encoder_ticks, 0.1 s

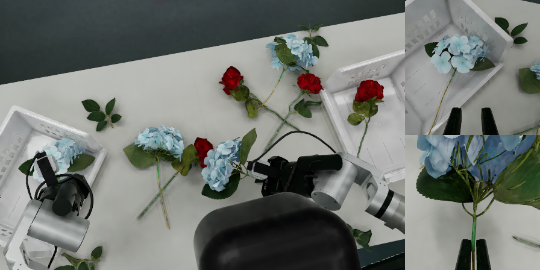R joints -12 -55 28 -118 -54 46 -115, 272 -154 139, 27 52 -81, 88 -47 0, 4. L joints -14 57 -11 -121 28 73 39, 360 338 201, 48 11 -87, 22 -98 0, 21. Camera 138 42 1158, 28 -7 -96, -24 -97 0
1907,1421,2366,704,1428,2573,737,4,1890,2694,1925,667,2369,2879,2487,21

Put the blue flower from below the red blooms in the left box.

1877,1440,2354,732,1336,2576,754,0,1924,2688,1948,629,2408,2842,2477,22
